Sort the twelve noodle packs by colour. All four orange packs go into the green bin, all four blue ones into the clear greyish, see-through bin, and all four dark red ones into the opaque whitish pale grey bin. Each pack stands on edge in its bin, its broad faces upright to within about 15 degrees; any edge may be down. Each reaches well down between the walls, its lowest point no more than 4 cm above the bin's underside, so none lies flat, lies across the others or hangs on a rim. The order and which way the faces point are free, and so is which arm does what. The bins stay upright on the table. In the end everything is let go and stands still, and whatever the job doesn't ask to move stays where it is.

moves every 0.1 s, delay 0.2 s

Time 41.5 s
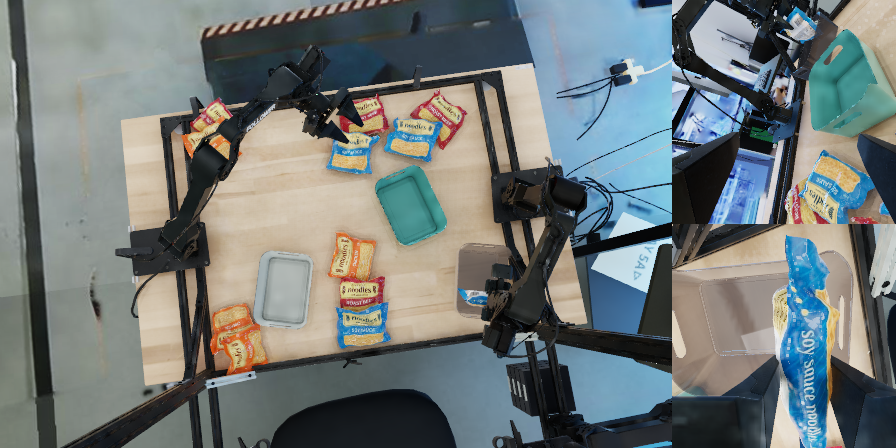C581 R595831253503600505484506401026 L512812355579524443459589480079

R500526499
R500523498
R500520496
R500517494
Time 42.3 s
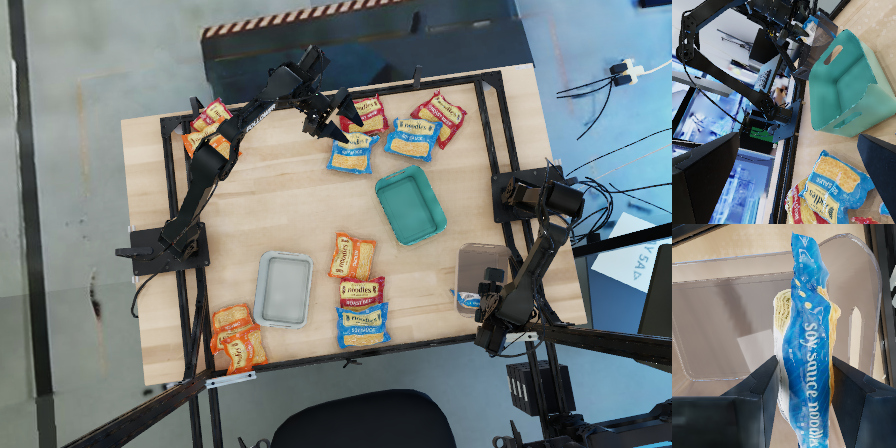C581 R595846251503600504484504401027 L512812355579524443459589480079

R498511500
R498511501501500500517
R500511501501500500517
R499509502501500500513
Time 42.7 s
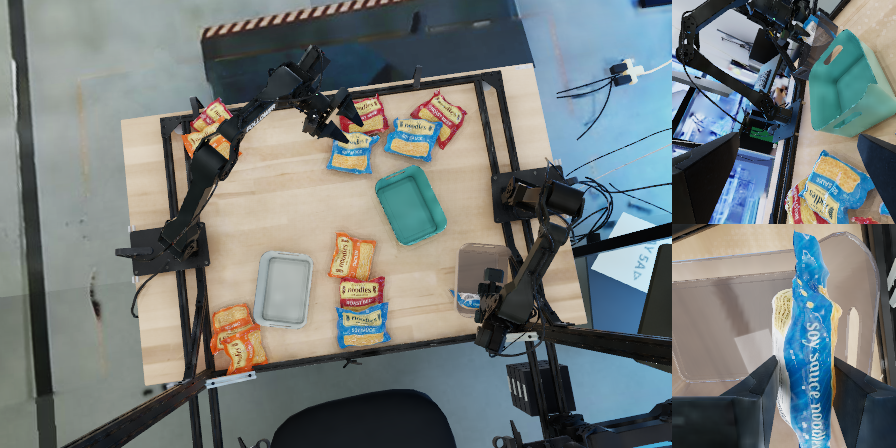C581 R595846251503600502484503401029 L512812355579524443459589480079

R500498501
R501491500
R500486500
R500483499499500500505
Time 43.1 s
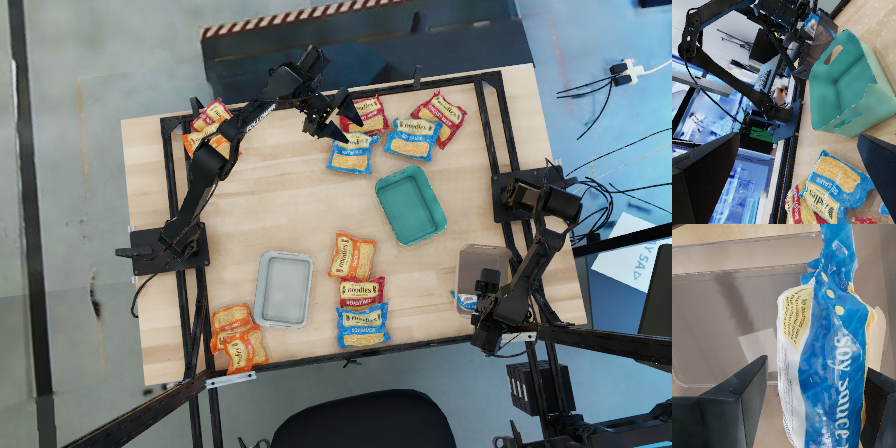C581 R594851251502600505484505401043 L512812355579524443459589480079

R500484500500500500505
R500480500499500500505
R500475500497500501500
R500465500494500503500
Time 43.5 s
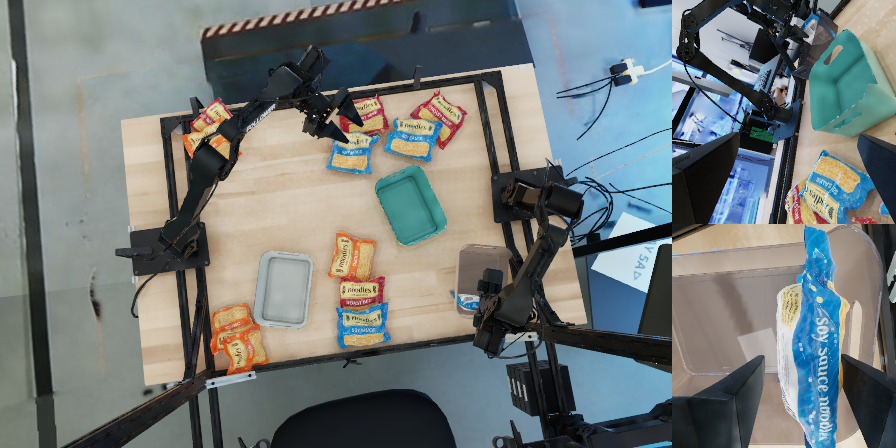C581 R594844251502600504484505401047 L512812355579524443459589480079

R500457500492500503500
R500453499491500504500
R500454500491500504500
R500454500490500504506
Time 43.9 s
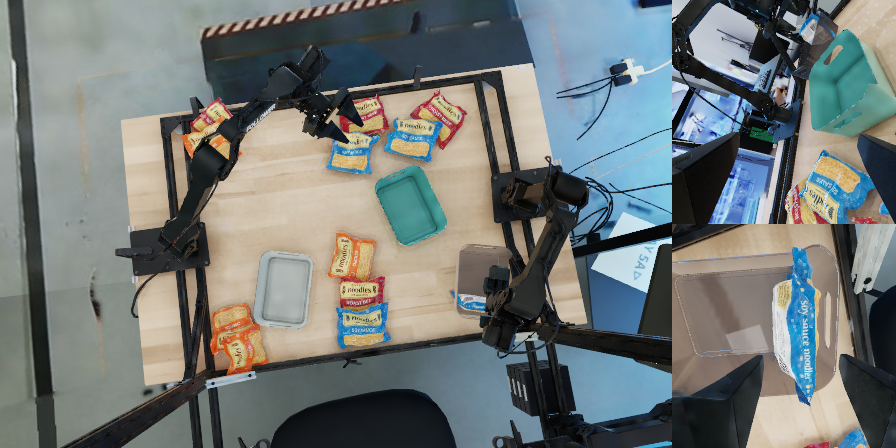C581 R594829250499600496484495401049 L512812355579524443459589480079

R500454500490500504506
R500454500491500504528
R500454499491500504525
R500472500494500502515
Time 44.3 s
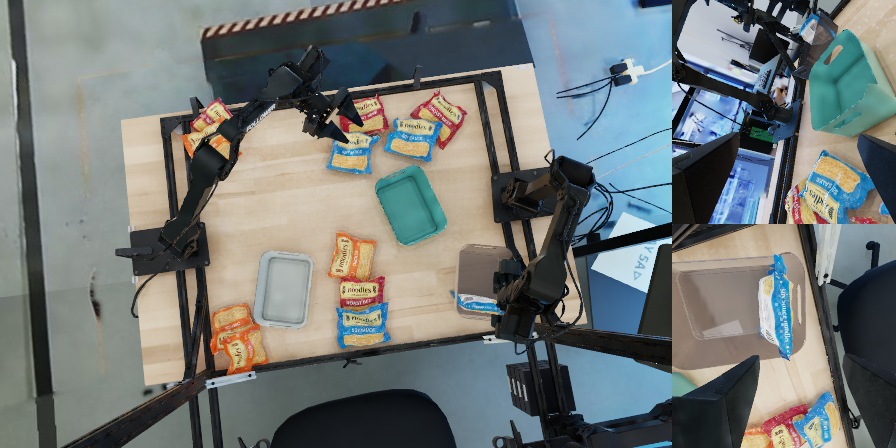C581 R594811250494598482485481403059 L512812355579524443459589480079

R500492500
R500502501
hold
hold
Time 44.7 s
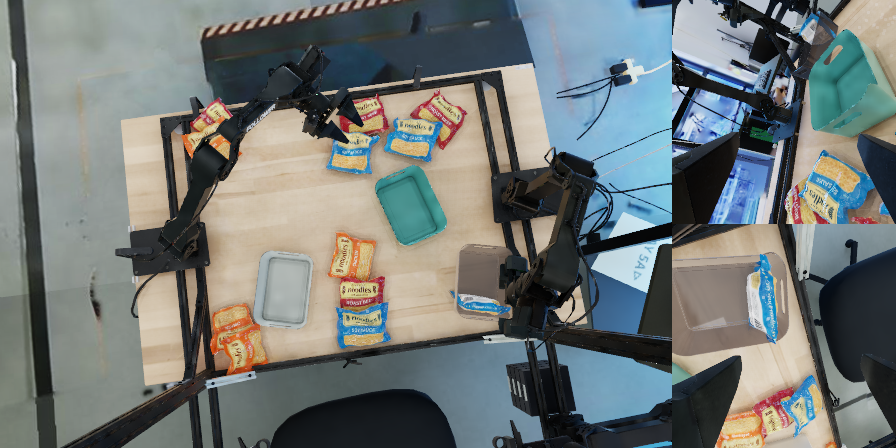C581 R593802249491597475486474404079 L512812355579524443459589480079

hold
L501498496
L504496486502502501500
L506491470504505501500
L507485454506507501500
